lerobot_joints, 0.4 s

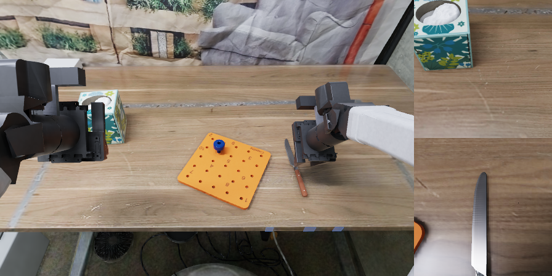R joints -1 105 75 -30 -2 0, 411 -246 54, 49 4 -87, 1 -100 -4, 42. L joints 0 72 71 -41 1 1, 336 248 217, 75 -1 -66, -2 -100 0, 66. Camera -14 25 611, 69 -2 -72, -4 -100 -1
{"right_j1.pos": -0.6, "right_j2.pos": 105.0, "right_j3.pos": 74.7, "right_j4.pos": -30.5, "right_j5.pos": -2.5, "right_j6.pos": 0.3, "right_grip.pos": 57, "left_j1.pos": 0.2, "left_j2.pos": 71.8, "left_j3.pos": 71.1, "left_j4.pos": -40.9, "left_j5.pos": 1.0, "left_j6.pos": 0.9, "left_grip.pos": 89}

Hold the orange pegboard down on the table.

{"right_j1.pos": -0.4, "right_j2.pos": 103.9, "right_j3.pos": 74.3, "right_j4.pos": -27.1, "right_j5.pos": -13.4, "right_j6.pos": -8.2, "right_grip.pos": 57, "left_j1.pos": -0.9, "left_j2.pos": 72.9, "left_j3.pos": 70.3, "left_j4.pos": -38.6, "left_j5.pos": 1.3, "left_j6.pos": 1.0, "left_grip.pos": 92}
